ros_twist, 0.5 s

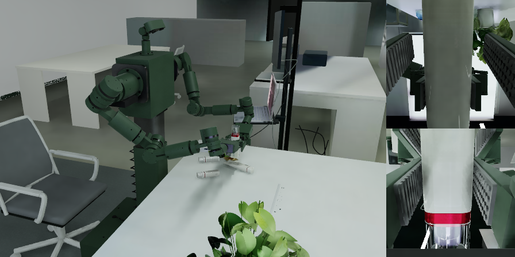R 474 -16 220, 1 98 -21, -100 1 0, 38. L 474 -15 179, 0 -98 -20, 100 0 0, 62. Camera 852 -1681 903, -32 88 -34, 94 34 0

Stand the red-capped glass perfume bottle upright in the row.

right_twist: {linear: {x: 0.000, y: 0.000, z: 0.000}, angular: {x: 0.00, y: 0.00, z: 0.00}}
right_gripper: {position: 0.032}
left_twist: {linear: {x: -0.001, y: 0.034, z: 0.008}, angular: {x: 0.00, y: -0.02, z: 0.00}}
left_gripper: {position: 0.063}
